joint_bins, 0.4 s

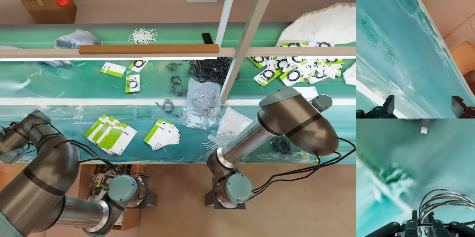R joints 29 -65 111 -149 -85 -20, 425 -720 50, 18 -16 -97, 66 75 0, 17. L joints 146 -83 110 -147 -91 1, 239 848 242, 29 41 -86, -82 57 0, 88. Camera -97 -4 1089, 46 2 -89, 1 -100 -1

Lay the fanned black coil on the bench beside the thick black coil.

128 133 130 121 128 128 12 128 128 128 128 128 128 255
